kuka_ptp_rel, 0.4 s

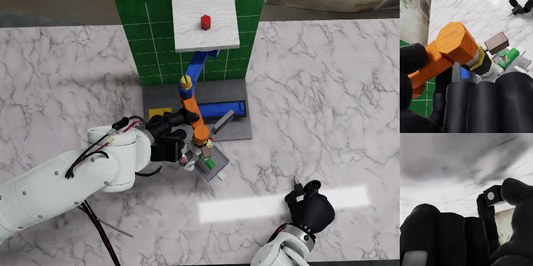R joints -106 -54 50 -99 9 50 -72, 339 -290 26, 71 26 -65, -34 94 1, 16, tips -12 -143 195, 0 -157 183, -30 -137 94, -13 -136 82, 2 -128 80. L joints 34 -49 -26 -116 -132 29 75, 446 -18 303, 48 -88 1, 5 2 -100, 20, tips -29 153 184, -20 170 179, -29 139 86, -18 136 76, 1 130 70. Camera 165 -24 1124, 29 0 -96, -2 -100 0

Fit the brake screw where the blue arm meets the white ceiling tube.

R: PTP_REL {A1 -2.04, A2 -0.34, A3 2.61, A4 -2.80, A5 -2.83, A6 1.97, A7 2.28}
R: GRIP(0.0)
L: PTP_REL {A1 -2.63, A2 0.85, A3 2.82, A4 0.03, A5 -0.79, A6 -1.38, A7 -1.45}
L: GRIP(0.0)
